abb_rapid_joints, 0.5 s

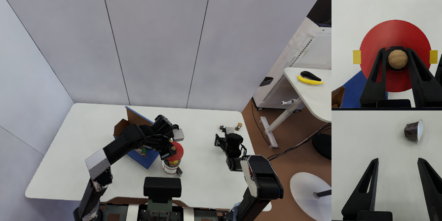R joints 1 104 -33 -43 -1 2, 419 -330 57, 87 -2 -50, -3 -100 0, 50. L joints -53 121 -137 69 -11 18, 248 -41 206, 16 -58 -80, -96 -27 0, 28. Camera -45 -3 853, 62 1 -78, 5 -100 3
T_ROB_R: MoveAbsJ [1.2,104.4,-33.1,-42.7,-1.4,2.2], vmax, fine, tool0;
T_ROB_R: g_MoveTo 49.7;
T_ROB_L: MoveAbsJ [-53.2,120.6,-136.5,69.2,-11.2,17.7], vmax, fine, tool0;
T_ROB_L: g_MoveTo 27.8;

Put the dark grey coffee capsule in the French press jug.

T_ROB_R: MoveAbsJ [-0.5,108.5,-37.0,-42.8,-3.6,3.9], vmax, fine, tool0;
T_ROB_R: g_MoveTo 50.0;
T_ROB_L: g_MoveTo 0.0;
